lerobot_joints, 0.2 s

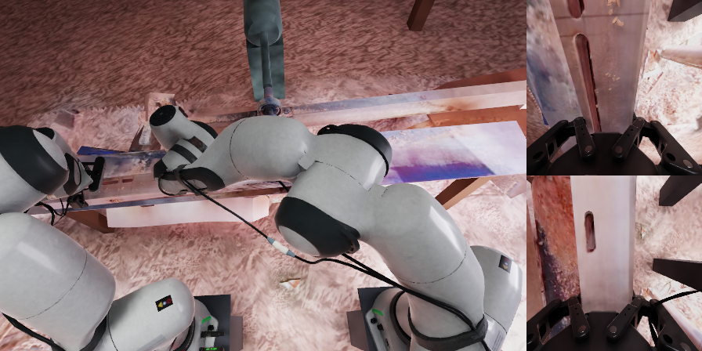R joints 50 45 3 -85 -2 128 141, 435 257 46, -3 -3 -100, -100 -2 3, 83. L joints 24 23 16 -131 22 161 106, 423 679 38, -2 26 -96, -100 -2 2, 78. Camera 3 -1 910, 45 6 -89, -4 -100 -9
{"right_j1.pos": 49.7, "right_j2.pos": 44.6, "right_j3.pos": 2.7, "right_j4.pos": -85.2, "right_j5.pos": -1.7, "right_j6.pos": 128.2, "right_j7.pos": 141.3, "right_grip.pos": 93, "left_j1.pos": 23.6, "left_j2.pos": 22.8, "left_j3.pos": 16.0, "left_j4.pos": -130.8, "left_j5.pos": 22.3, "left_j6.pos": 160.5, "left_j7.pos": 106.1, "left_grip.pos": 87}

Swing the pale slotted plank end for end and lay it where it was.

{"right_j1.pos": 50.8, "right_j2.pos": 45.6, "right_j3.pos": 1.7, "right_j4.pos": -85.3, "right_j5.pos": -2.6, "right_j6.pos": 130.1, "right_j7.pos": 143.3, "right_grip.pos": 62, "left_j1.pos": 25.2, "left_j2.pos": 24.8, "left_j3.pos": 14.5, "left_j4.pos": -130.0, "left_j5.pos": 20.7, "left_j6.pos": 162.9, "left_j7.pos": 107.6, "left_grip.pos": 62}
